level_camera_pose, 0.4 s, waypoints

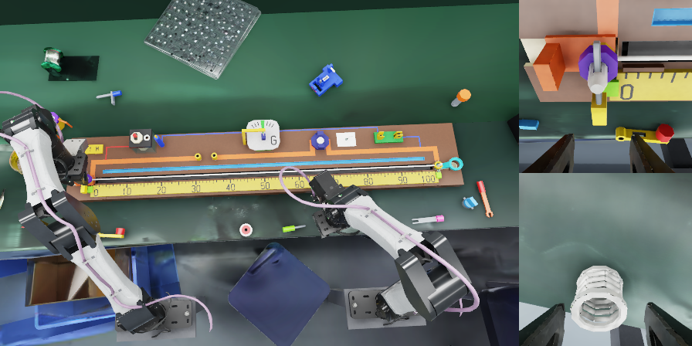R 200 1054 147, 3 100 -5, 93 -1 36, 50. L -496 982 252, 2 96 -28, 100 -1 3, 33. Camera 1084, 0 96 27, 100 0 0
R550764287503600495593499536050 L376745313502596472600499503033

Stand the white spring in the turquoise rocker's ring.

R549766288501600498594500535051 L376745313501596472600499503033
